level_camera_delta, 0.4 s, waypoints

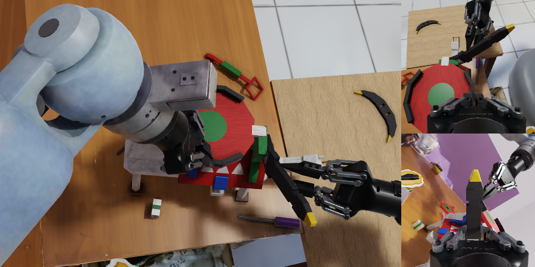R 221 644 182, -96 15 24, 2 -81 59, 25. L 102 614 188, 51 86 -2, -5 0 -100, 7. Camera 872, 13 93 35, 99 -14 0

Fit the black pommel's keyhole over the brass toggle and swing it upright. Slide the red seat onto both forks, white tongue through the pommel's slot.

R503485515466500501475 L500500500500500500493
